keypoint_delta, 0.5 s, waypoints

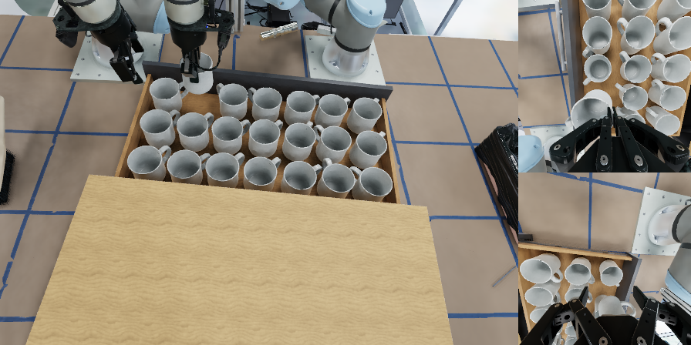R -242 587 610, 19 97 17, -10 -15 98, 87. L -116 607 606, 0 100 0, -7 0 -100, 7. Camera 795, 6 87 49, 100 -7 0

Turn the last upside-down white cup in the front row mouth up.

R507497510490497476466515484 L499502499502499506501500492
